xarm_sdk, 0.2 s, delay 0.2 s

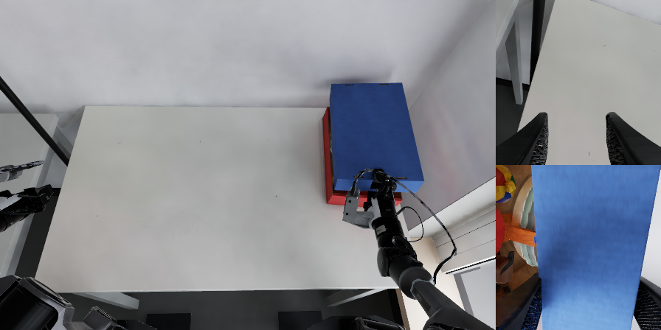R 341 -343 148, 95 -13 -29, 30 11 95, 65. L 286 460 169, 74 -9 -66, 14 -95 28, 44. Camera -3 1 850, 48 -3 -87, 1 -100 3
right.set_servo_cartesian([341.3, -342.8, 148.3, 107.0, 8.1, 85.0])
right.set_gripper_position(591)
left.set_servo_cartesian([286.3, 460.4, 169.1, 157.1, -44.0, 24.8])
left.set_gripper_position(403)

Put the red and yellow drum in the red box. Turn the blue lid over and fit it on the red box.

right.set_servo_cartesian([343.6, -340.1, 130.1, 108.8, 6.9, 85.5])
right.set_gripper_position(537)
left.set_servo_cartesian([286.3, 460.4, 169.1, 157.0, -44.0, 24.9])
left.set_gripper_position(409)
